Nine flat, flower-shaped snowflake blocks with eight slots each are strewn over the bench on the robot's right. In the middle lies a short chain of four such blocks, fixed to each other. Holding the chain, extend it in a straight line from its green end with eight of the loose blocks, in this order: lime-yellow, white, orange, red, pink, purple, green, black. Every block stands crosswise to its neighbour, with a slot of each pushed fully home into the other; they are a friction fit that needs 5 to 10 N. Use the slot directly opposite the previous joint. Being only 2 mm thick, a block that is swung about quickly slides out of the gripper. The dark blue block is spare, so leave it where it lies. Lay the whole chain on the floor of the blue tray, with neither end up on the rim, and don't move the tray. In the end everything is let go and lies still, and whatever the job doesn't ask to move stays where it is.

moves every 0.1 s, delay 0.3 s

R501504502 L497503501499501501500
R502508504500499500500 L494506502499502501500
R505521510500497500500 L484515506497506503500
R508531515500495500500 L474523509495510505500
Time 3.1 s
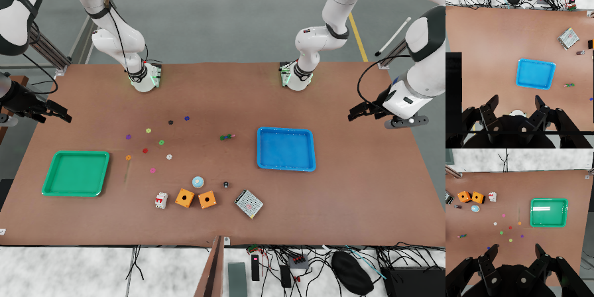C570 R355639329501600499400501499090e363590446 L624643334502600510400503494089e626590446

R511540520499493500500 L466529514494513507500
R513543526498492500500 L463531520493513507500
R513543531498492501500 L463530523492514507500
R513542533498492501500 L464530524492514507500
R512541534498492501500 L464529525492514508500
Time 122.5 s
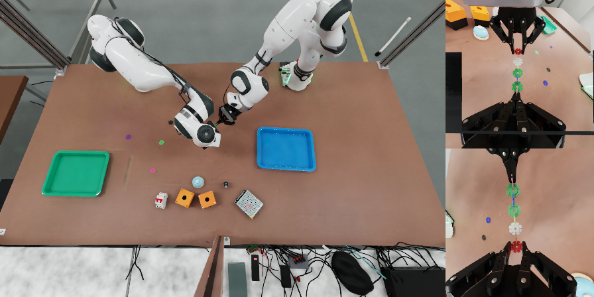C570 R463732351478593529560536429031e398626405 L492732378436576486439462570002e590604433

R508501506
R508501507
R508501507
R508500507
R508500506
R508500506
R508500506
R506500505
R505500504 L498500498
R504500503 L497500498
R504500503 L497500498
R504500503 L497500498
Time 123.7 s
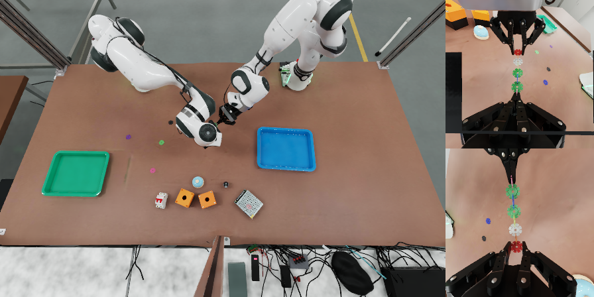C570 R464732352478593529560536429031e399626406 L492732378436576486439462570002e590604433

R504500503 L497500498
R504500503 L497500498
R504500503 L497500498
R504500503 L497500498
R504500503 L497500498
R504500503 L497500498
R504500503 L497500498
R503500502 L497500498
R503500502501500499514 L497500498
R502500502501500499507 L497500498
R502500501501500499515 L497500498
R501500500500500499509 L498500498
R495500495499500500507 L502505502
R491500491 L505508504
R490500490 L505509504
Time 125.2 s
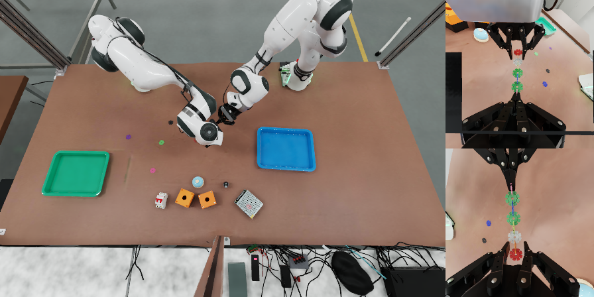C570 R467732354479593530560537429041e399626406 L491730377436575485439462570002e590604433

R491500491 L505508504
R493500494 L504507504
R496500497 L502505502
L500502501
hold
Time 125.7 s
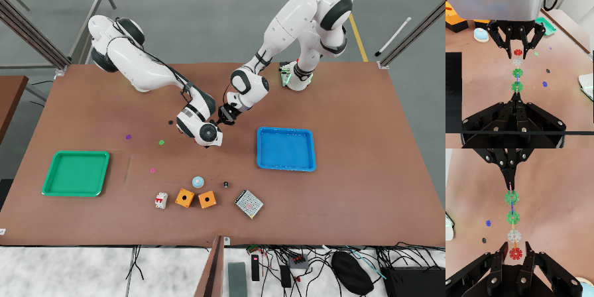C570 R466732353479593530559536428045e399626406 L491731377436575485439462570002e590604433

hold
hold
R495499497
R491498494
R479496484
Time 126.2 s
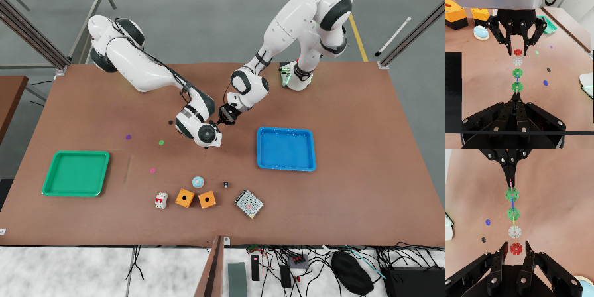C570 R465732352479593530560536428045e399626405 L492732378436576486439462570002e590604433

R469494475499501501500
R471493477
R467494476498508501500
R467496478497515502500
R466499481495521503500
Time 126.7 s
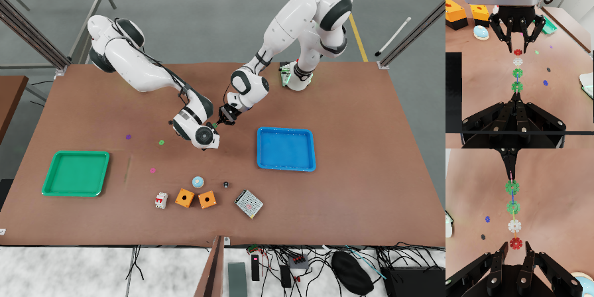C570 R461733349479593530560536429045e397626405 L492732378436576486439462570002e590604433

R467501485495526503500
R469503491495529502494 L500500500500500501498
R470503495496530502494 L501500500501500501498
R470502496496530502494 L501500501503500503498
R469501496496530502500 L502500501505500505498
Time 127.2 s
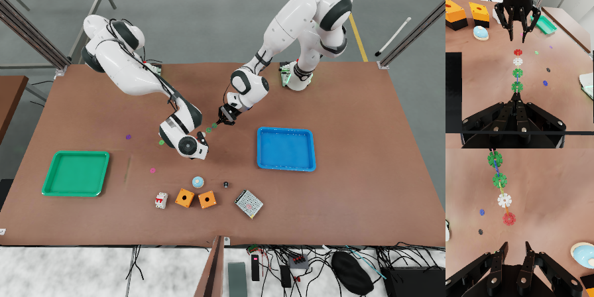C570 R449733338482594528545533417045e392625403 L491732378436576486439462570002e590604433

R470501496495531502500 L503500502508500508498
R470501496495531501500 L506501502510500510498
R471501497496531501500 L509501503513500512498
R471501497496531501500 L511500504515500513498
R471501496496531501500 L511498505517500515498
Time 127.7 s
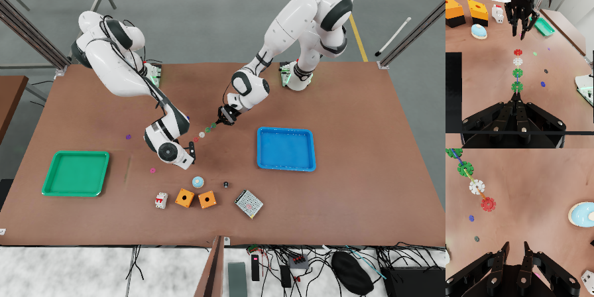C570 R438736332489596526513527405039e387622403 L490732378433573489441456567002e590604432

R471502496496530502500 L512497507518501517498
R471502496496530502500 L512497508519501518498
R472502495496531501500 L512497508519501518498
R473501495495531501500 L511498507518501517498
R472501495495531501500 L509499507518501516498
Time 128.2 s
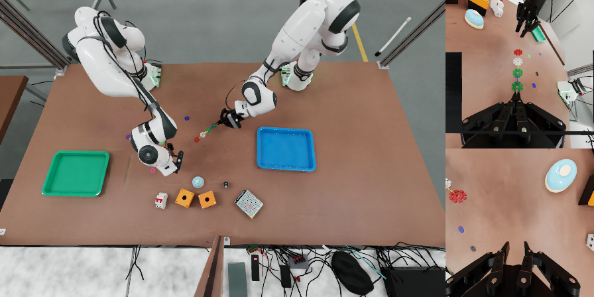C570 R427739326494597522480521404039e382619404 L491732379420560501450434556002e595605428

R472501495495531501500 L508500506516501514498
R473501495496531501500 L506500505514501513498
R473501495496531500500 L505500504511501511498
R473501494496530500500 L505499504509501509498
R473502493495530500500 L504498503507500507498
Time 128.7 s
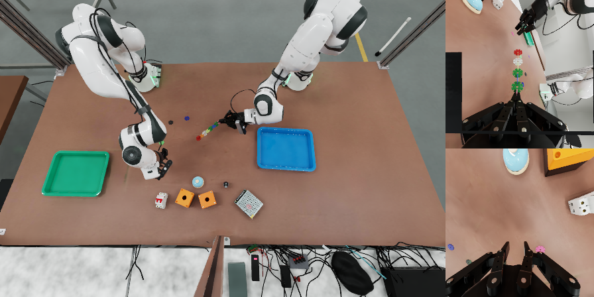C570 R416741320498599516447512416039e379616405 L494732380410542513466415539002e599607421

R473502493495530500500 L503497501505500506498
R473502494495531500500 L503496501503501504498
R473501494496531500500 L503496500502501503498
R478507496496530500500 L503496500
R483510498496528500500 L503496499
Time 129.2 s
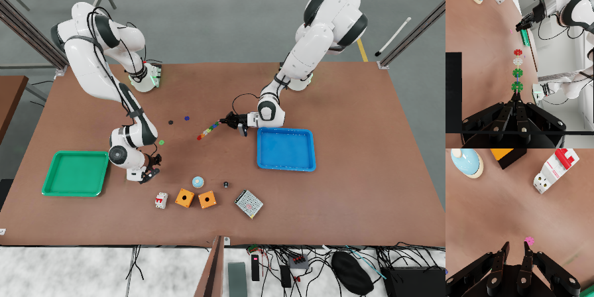C570 R405744314500600509422505438039e376615405 L495733382407533516473409531002e600610417

R491511502497522500500 L503496499
R497513504498518500500 L502498500
R501513505499514499500
R503513504499512499500 L499500503
R503513503499511499500 L499500503
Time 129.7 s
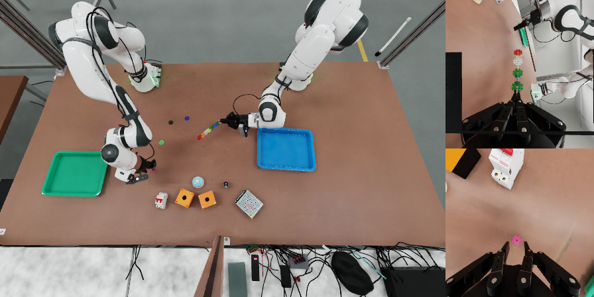C570 R396748311500600503407501463039e375615405 L495732381406531517475408530002e600610416

R503513502499510499500 L499500502
R503512502499510499500
R503512502499509499500
R503511502500509499500
R503508502500507499500
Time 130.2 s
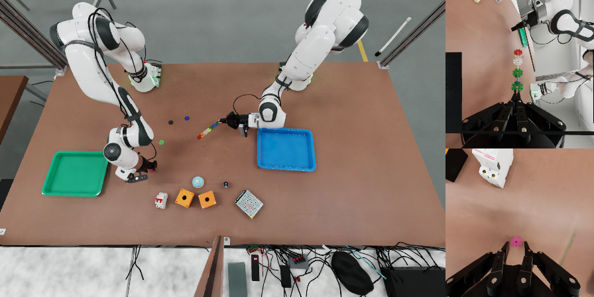C570 R396751311499600501404500473039e376616405 L495731382406530518476408529002e601610416

R502506502500506499500
R502504501500505499500
R502503502500505499500
R503502502500505499500
R503502502500505499500
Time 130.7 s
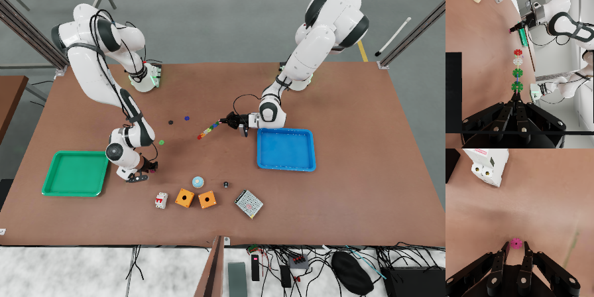C570 R396754312499600500403499476039e377617404 L495731381406530517476407529002e601610416

R503502502500503499500
R502502502
hold
hold
hold
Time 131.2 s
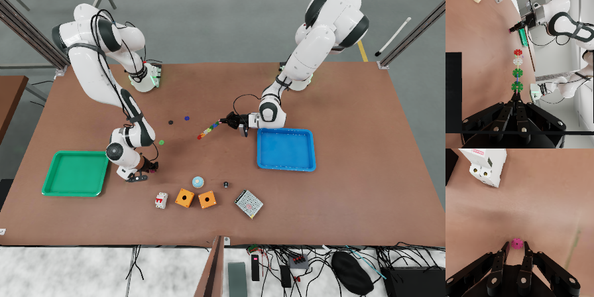C570 R397754312500600500402500480039e377617404 L495731381406530517476407529002e601610416

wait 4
R500500499
R500501499
R500503499
R500504499
R500505499
R500505499
R500505499
R500505499
R500505499
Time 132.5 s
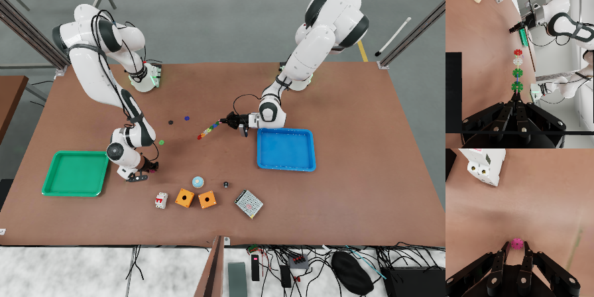C570 R397755312500600500402500480039e377617404 L495732381406530517475408529002e601610416

R500505499
R501505498
R501504498
R501503498
R501503498
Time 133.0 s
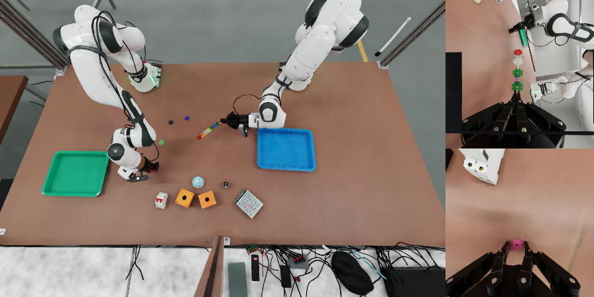C570 R396757312500600500402500480039e377618403 L495732381406530517476408530002e601610416

R501503498
R501503498
R501503498
R501503498
R501503498
R501503498
R501503498
R501503498
R501503499
R500503499
R500503500
R500503500
R500501500
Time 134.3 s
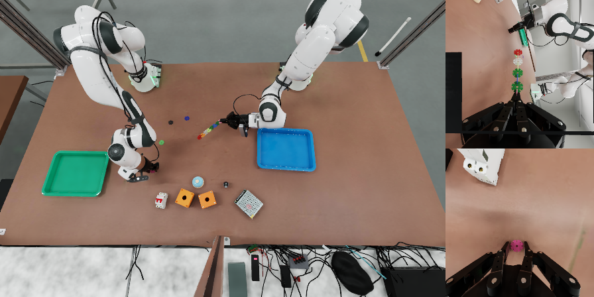C570 R397757312500600500402500480039e377618403 L495732381406530517476408530002e601610416

R500499500
hold
R500498501
R500498501501500500491
R500498501501500500491
R500498501501500500462
R500498502501500500470
R500498502501500500470
R500498502501500500470
R500494502501498500490
R500490502500496501490
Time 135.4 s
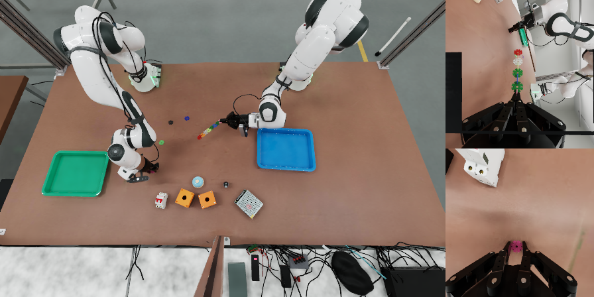C570 R397757311500600499402500480031e377618403 L495732381406530517476408530002e601610416

R501480502499490501490
R501470502497486502490
R507466506496480502490
R512464512494476503490
R516468519493473504490
R518473525493472505490
R520477527492471506490
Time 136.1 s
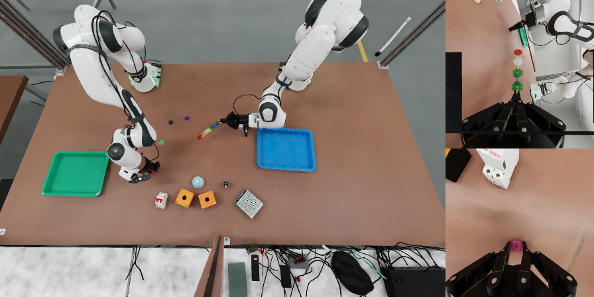C570 R399754310501600498405501468031e378617404 L495732381406530517476408530002e601610416

R520478528491471505490
R520478527491470505490
R519478527491470505490
R517477526491470505490
R518477526490471505490
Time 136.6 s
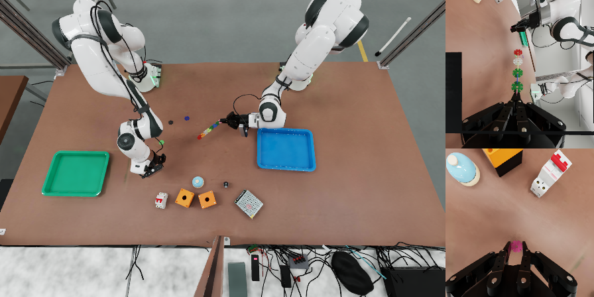C570 R410749315501600491421495438031e379612409 L495732381406530517476408530002e601610416

R518477526490471504490
R519477527490470504490
R519477527491470504490
R519477526491470504490
R519477526491471504490
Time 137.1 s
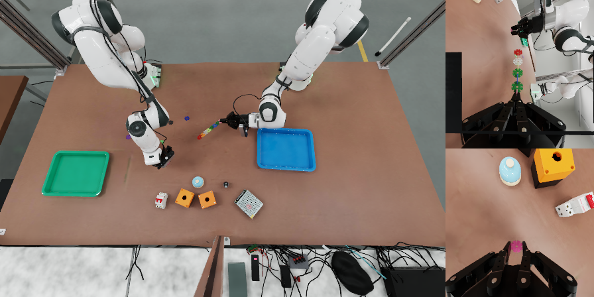C570 R421746321503599483448487416031e381609414 L495731381406530517476408530002e601610416

R519478526490471504490
R519478526490470504490
R519478526490470504490
R520478526490470504490
R519478526490470504490
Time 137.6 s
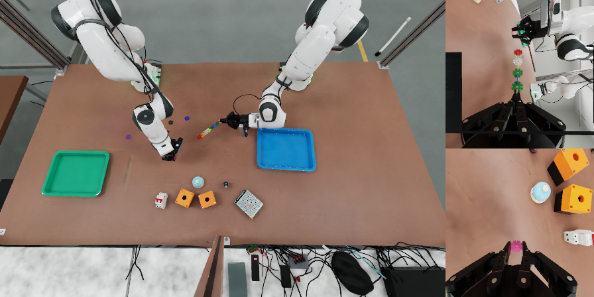C570 R432742328508597477480479404031e381606418 L495731381406530517476408530002e601610416

R519478526490470504490
R519479526490471504490
R519479526490471504490
R518479526490471504490
R518479525491471504490
